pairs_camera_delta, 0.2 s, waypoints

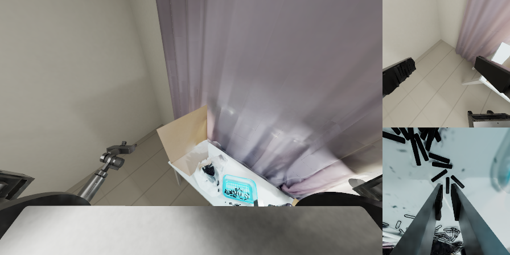R 507 715 996, 1 66 75, 20 -74 65, 13. L -521 151 1039, 1 -11 99, 100 0 -1, 96. Base. Camera 1237, -1 -66 -75

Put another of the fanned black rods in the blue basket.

R: position x=-1 y=+0 z=+0 grip=-13 | L: position x=+0 y=+0 z=+0 grip=-1 | base forward=+0 left=+0 turn_left=+0.0
